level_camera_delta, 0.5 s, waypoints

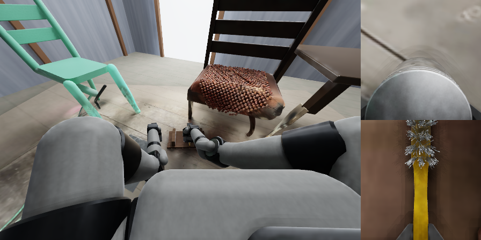R 74 726 485, 0 94 34, 100 0 1, 9. L -190 724 484, -5 94 34, 99 0 14, 53. Base. Camera 683, 0 72 70, 100 0 0

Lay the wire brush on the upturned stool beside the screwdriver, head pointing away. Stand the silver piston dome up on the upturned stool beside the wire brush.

R504490507500500500514 L501466504499500500459 B500500499
